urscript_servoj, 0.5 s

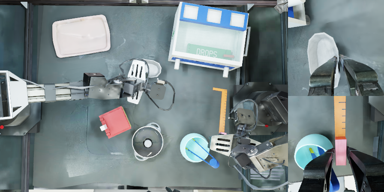R joints 33 -23 44 -4 71 135, -109 -288 129, 9 -1 -100, -16 -99 0, 18. L joints 8 23 13 29 27 -1, 120 -32 50, 28 -44 -85, -91 15 -38, 2. Camera 1 -1 861, 6 -3 -100, 0 -100 3
servoj([0.5793, -0.4003, 0.7705, -0.0725, 1.2436, 2.3590]) # right
rq_move(176) # right
servoj([0.1357, 0.3984, 0.2269, 0.5010, 0.4784, -0.0207]) # left
rq_move(246) # left

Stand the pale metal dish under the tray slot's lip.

rq_move(255) # right
servoj([0.0270, 0.5891, -0.0772, 0.5091, 0.6098, -0.0919]) # left
rq_move(255) # left
